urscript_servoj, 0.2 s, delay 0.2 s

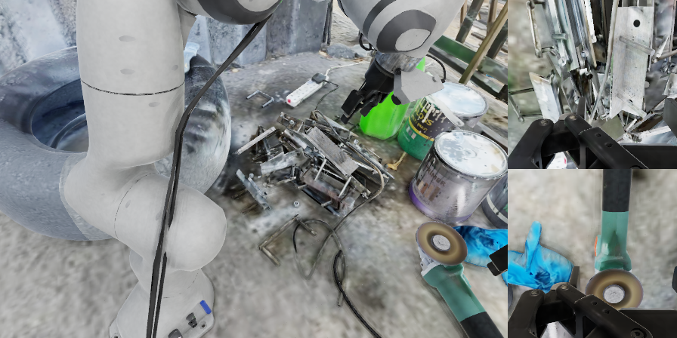R joints 20 -27 -1 -158 3 136 -38, 361 -173 205, 6 8 -100, -81 59 -1, 88. L joints 11 15 -26 -111 24 115 -102, 566 229 195, -7 28 -96, -96 26 14, 74. Camera -117 5 717, 53 43 -73, 63 -77 0
servoj([0.3422, -0.4665, -0.0248, -2.7528, 0.0445, 2.3770, -0.6681]) # right
rq_move(0) # right
servoj([0.1887, 0.2664, -0.4539, -1.9328, 0.4167, 2.0100, -1.7764]) # left
rq_move(39) # left

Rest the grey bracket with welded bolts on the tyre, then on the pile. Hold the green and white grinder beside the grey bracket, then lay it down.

servoj([0.3422, -0.4665, -0.0248, -2.7500, 0.0372, 2.3705, -0.6575]) # right
rq_move(1) # right
servoj([0.1967, 0.2424, -0.4649, -1.9289, 0.3712, 1.9608, -1.7226]) # left
